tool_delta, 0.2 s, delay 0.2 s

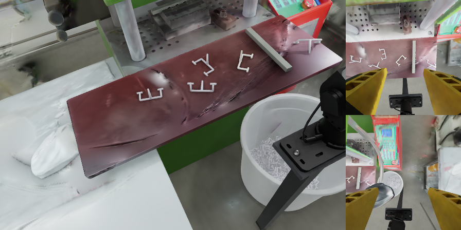R 545 130 673, -22 87 44, 90 1 43, 94. L 146 253 498, -9 94 32, 93 -3 36, 69. Camera 520, -9 81 58, 99 11 0

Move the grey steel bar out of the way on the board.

L461536595503488498479
